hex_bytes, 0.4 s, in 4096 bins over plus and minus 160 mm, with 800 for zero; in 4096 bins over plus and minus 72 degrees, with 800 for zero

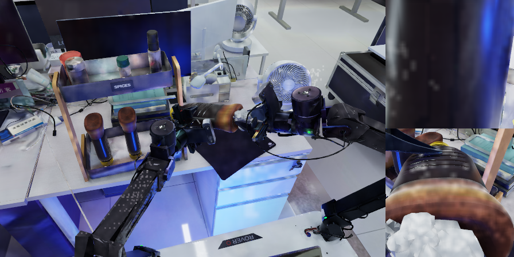R 140 486 554, -79 34 52, 54 -1 84, 44. L 13 535 620, 52 0 85, 27 95 -17, 56. Camera 867, 0 69 73, 100 0 0

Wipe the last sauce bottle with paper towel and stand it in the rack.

8087837FF819802803FFF7FB8077FE804801801D23
